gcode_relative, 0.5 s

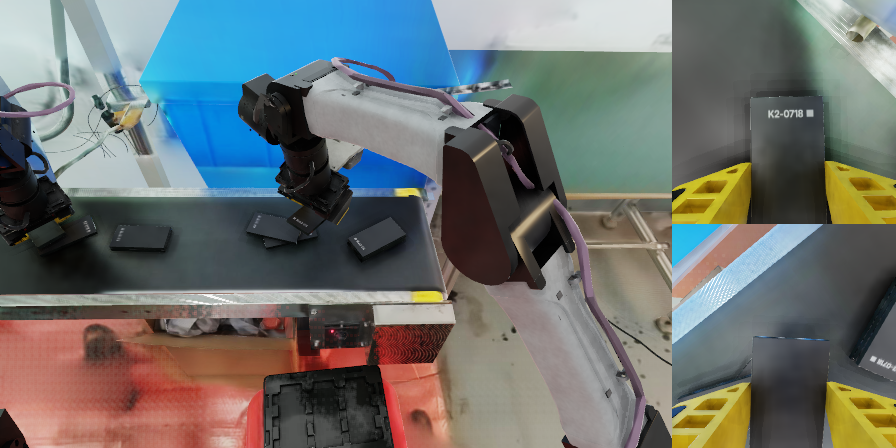R 390 -6 67, 22 -11 -97, -58 -82 -4, 44. L 397 457 20, 24 32 -92, 71 -70 -5, 43. Camera -53 -5 577, 62 -4 -78, -4 -100 3

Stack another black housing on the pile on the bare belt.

T1 G91 G1 X-20.0 Y-52.1 Z8.9 A-3.8 B-2.4 C-11.5 S32.9
T2 G91 G1 X0.0 Y0.0 Z0.0 A0.0 B0.0 C0.0 S34.1
